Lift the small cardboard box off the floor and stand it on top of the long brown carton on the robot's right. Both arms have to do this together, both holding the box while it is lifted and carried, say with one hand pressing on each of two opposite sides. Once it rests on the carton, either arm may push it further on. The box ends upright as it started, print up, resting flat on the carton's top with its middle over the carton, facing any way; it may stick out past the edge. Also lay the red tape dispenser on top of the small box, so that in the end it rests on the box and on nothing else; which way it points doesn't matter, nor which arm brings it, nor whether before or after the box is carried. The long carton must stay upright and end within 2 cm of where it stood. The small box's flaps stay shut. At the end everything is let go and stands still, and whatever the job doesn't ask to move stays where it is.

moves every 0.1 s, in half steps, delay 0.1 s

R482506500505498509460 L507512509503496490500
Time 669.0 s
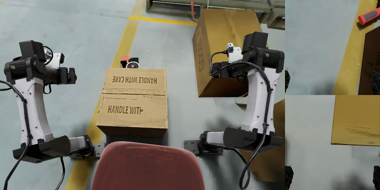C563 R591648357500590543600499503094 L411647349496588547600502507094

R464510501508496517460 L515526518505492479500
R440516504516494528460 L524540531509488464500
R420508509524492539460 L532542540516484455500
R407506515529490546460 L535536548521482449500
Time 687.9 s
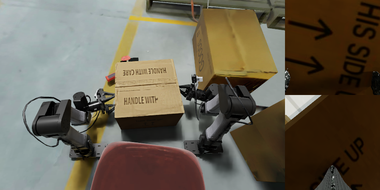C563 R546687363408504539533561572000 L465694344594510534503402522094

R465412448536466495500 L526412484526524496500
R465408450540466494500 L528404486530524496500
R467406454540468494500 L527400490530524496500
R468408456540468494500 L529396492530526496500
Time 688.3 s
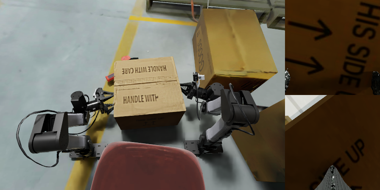C563 R546680363408502539533558575000 L465688343593510534503402522094

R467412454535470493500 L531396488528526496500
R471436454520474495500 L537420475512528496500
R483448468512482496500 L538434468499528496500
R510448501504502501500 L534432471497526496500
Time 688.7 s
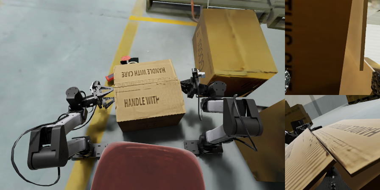C563 R540667356403498524521541589000 L465675345594506534504400507094

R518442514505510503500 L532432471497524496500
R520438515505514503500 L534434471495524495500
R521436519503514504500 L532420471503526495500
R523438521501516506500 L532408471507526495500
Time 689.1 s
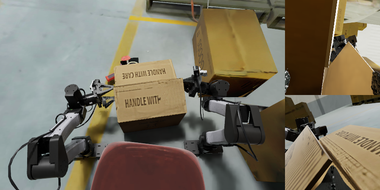C563 R540660354402497522519536591000 L466671343594507533504401512094

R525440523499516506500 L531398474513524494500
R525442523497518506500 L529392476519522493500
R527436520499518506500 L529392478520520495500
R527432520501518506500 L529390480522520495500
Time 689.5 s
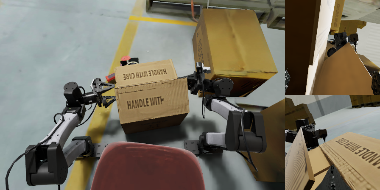C563 R540652354403496523520533592000 L468665342595507529503401516095

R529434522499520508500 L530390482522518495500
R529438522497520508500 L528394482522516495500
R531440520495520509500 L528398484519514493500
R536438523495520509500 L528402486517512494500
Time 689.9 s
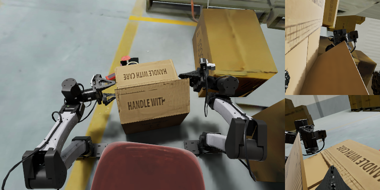C563 R541644353403494524521529593000 L471655340597505525502401512095

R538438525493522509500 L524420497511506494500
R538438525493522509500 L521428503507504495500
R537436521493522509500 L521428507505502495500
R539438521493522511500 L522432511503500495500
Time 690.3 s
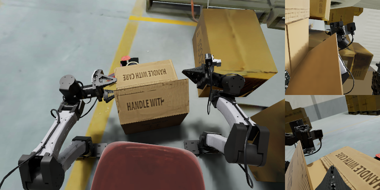C563 R544636353404493527524527593000 L474646338598502520500400508095

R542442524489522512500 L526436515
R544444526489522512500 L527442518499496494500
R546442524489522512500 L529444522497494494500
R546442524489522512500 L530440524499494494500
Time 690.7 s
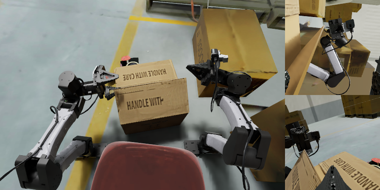C563 R547629354405492531528528592000 L477639338599501517499400506095

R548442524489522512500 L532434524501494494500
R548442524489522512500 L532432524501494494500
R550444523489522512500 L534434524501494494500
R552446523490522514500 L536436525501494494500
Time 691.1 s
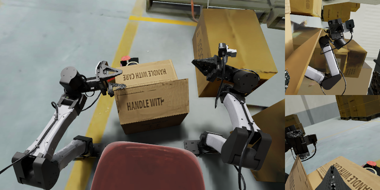C563 R551623356407491536532529590000 L482633339599499517498400507095

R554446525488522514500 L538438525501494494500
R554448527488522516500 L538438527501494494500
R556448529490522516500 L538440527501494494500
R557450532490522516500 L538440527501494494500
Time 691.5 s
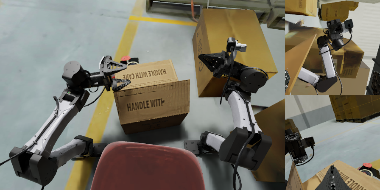C563 R556616357409491541537533587000 L487626340599498516497400506095

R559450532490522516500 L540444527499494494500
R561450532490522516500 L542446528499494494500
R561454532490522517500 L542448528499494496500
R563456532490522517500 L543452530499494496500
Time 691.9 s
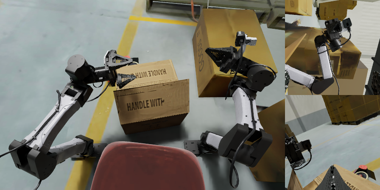C563 R562611360412490547541537584000 L493620342599497515496400505095

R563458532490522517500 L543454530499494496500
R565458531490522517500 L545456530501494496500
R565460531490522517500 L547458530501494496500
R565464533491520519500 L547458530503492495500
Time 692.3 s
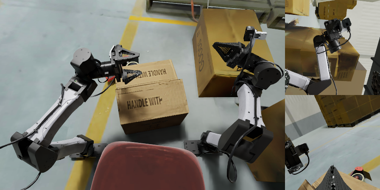C563 R568607362415490552544541580000 L499616344599497514496400506095

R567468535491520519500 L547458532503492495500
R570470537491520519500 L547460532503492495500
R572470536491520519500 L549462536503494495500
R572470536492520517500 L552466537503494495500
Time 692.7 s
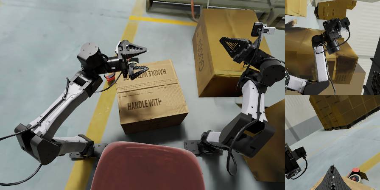C563 R574604366418490557547547575000 L506612347599497514496400507095

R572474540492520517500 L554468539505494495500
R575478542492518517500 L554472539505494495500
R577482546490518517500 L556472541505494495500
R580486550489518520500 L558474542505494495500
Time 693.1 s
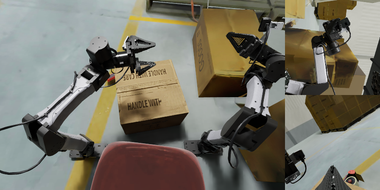C563 R581603371421490560549550572000 L513611351599497514496400507095

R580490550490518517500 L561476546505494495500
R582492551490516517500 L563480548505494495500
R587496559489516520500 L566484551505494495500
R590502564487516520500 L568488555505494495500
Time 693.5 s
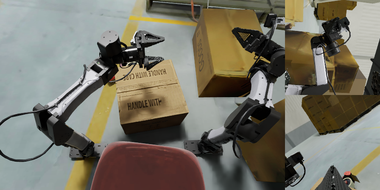C563 R588603377423490563550553569000 L522610357599497514496400507095

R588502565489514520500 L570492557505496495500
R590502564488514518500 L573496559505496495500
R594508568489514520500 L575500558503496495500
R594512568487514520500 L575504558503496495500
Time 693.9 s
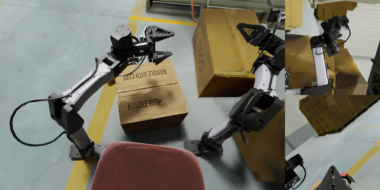C563 R596605386424491564549557566000 L531611365599497513496400507095

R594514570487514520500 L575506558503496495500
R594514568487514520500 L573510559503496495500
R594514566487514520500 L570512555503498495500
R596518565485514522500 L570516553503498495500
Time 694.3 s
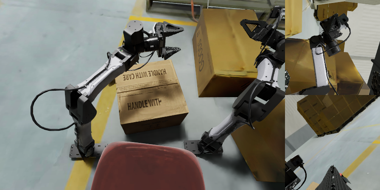C563 R604608396424492565548559564000 L541614374599497513496400507095

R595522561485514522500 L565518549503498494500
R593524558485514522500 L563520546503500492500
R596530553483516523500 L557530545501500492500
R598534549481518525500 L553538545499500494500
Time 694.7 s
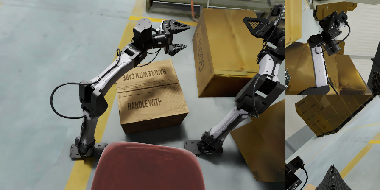C563 R611612404425492565548562562000 L549617381599496512495400505095

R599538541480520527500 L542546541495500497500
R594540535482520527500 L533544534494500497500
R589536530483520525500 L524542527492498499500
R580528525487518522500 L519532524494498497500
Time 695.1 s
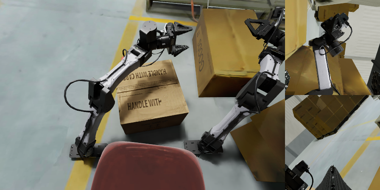C563 R618618409427493567545570556000 L554625387599497512496400508095

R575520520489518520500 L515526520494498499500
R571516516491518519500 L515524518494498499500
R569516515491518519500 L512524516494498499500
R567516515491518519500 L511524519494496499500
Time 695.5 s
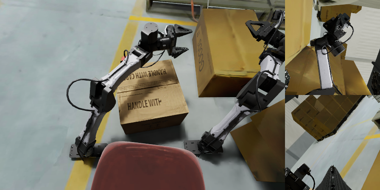C563 R621621410428494569543573552000 L555629388599499512497401511095

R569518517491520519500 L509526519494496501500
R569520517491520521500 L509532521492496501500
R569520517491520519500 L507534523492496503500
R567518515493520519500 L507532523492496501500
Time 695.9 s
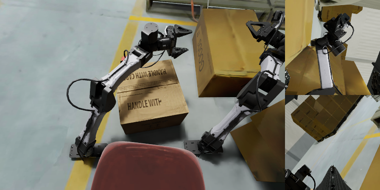C563 R622622410428494569542575550000 L555629388599500512498401512095

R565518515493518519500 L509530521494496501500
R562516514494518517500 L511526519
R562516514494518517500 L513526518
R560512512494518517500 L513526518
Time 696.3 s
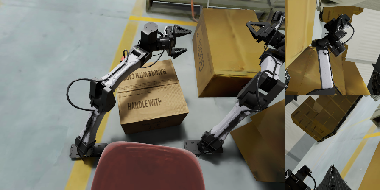C563 R623623411429494570542576549000 L554630389599501513499401513095

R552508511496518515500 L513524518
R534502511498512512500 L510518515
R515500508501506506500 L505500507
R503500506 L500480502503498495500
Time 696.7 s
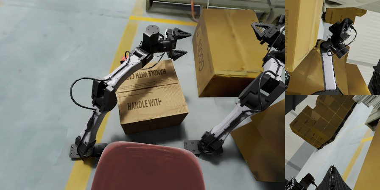C563 R630624412434492575540580544000 L556636391599504513501401517095

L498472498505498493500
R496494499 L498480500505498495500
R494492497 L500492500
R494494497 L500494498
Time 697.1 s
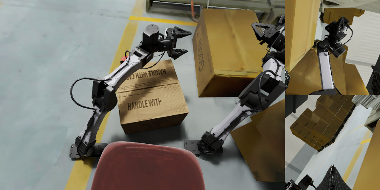C563 R631625413435491576539581544000 L556634391599502513499401516095

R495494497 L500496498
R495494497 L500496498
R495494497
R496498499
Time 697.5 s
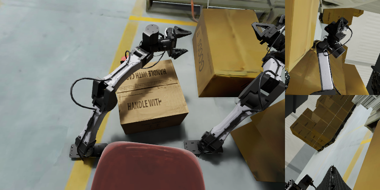C563 R631625413435491576540581544000 L556634391599501514499401515095

R498498498
R497498496
R473502496500494498500 L473508506504502501500
R447504495497490496500 L446516516508502503500
R424506490497486496500 L420522523513502504500
R403500485499482494500 L402500524520502501500
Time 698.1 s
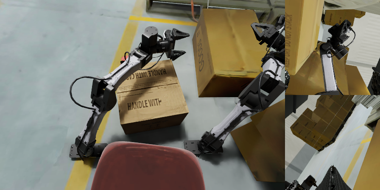C563 R630627413435491575538582543000 L553640394599504515501401517095

R392482477503480490500 L399472512528504498500
R416472473506484487500 L430452492527508494500
R419472469508486487500 L435454485527508494500
R419480467507486491500 L431468485526506496500
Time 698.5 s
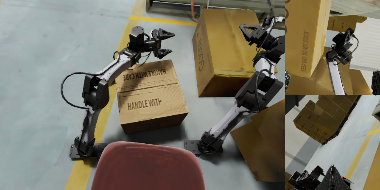C563 R617627413429492570535582545000 L538644401598504519502401512095

R407488467503484492500 L418486491524504501500
R417486471505486491500 L430484494522504499500
R414478465509488491500 L423480499524502499500
R416478461511488490500 L423482495524502499500
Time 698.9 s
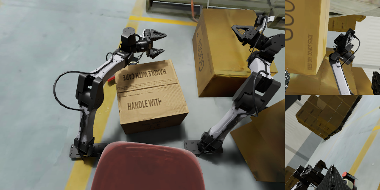C563 R607627411425493565534581547000 L528646403598504520503400505095

R409482458509488493500 L416486489524502501500
R425482466509490493500 L432480487522502499500
R426480462511492494500 L430482488524500501500
R426480460513494494500 L425484486524500501500
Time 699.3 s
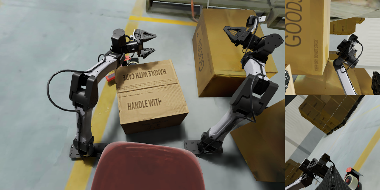C563 R596626407421493560532580551000 L516648405597503524503400499095

R417482455514494496500 L417490485525500503500
R430478461515496494500 L430486488520500501500
R432476459518498496500 L429488484520498501500
R433480457520500495500 L428492478520498501500
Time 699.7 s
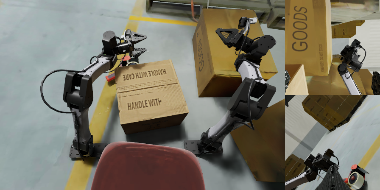C563 R585625402418492557531578555000 L504651407596502528505400492095

R425486452518500498500 L420498475523498503500
R436484458518500496500 L433490481521500503500
R437482454522502495500 L431492479521498503500
R439486450522504497500 L431498471521498503500
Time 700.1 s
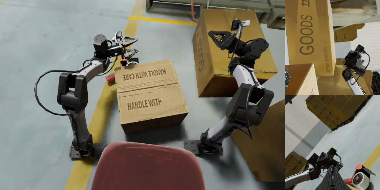C563 R575624397417490555530574560000 L492654408594502533506401487095

R431494443522504499500 L425506466521496505500
R443490451520502497500 L438498472519498503500
R448492449526504496500 L437498470519498503500
R448496443530508496500 L436504462519498503500
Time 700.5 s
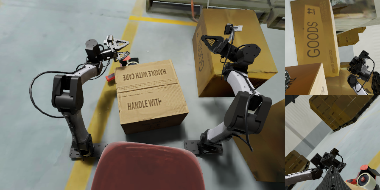C563 R566624391417487554530572563000 L481658406592502539509402483095

R440504434530508496500 L427514456517496506500
R450494442529508494500 L440506464515498506500
R460500445533510491500 L446506459515498506500
R464518446533512491500 L450512448513500504500
